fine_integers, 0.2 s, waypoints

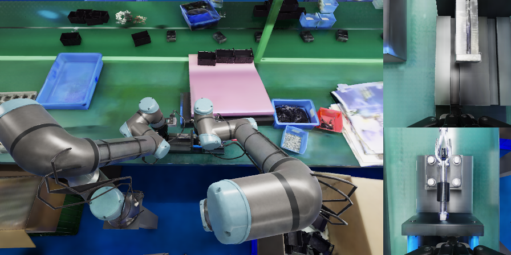R 333 -84 85, -1 1 -100, -100 0 1, 0. L 374 102 39, 0 -14 -99, -100 0 0, 0. Camera -122 -46 1039, 49 1 -87, 1 -100 0
33341,-8355,8465,22191,-22236,-116,0,37359,10230,3904,21491,-21494,1468,23

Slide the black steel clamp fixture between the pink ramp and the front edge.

33462,-11964,9657,22255,-22221,-5,0,37710,6982,5628,21420,-21557,1500,38
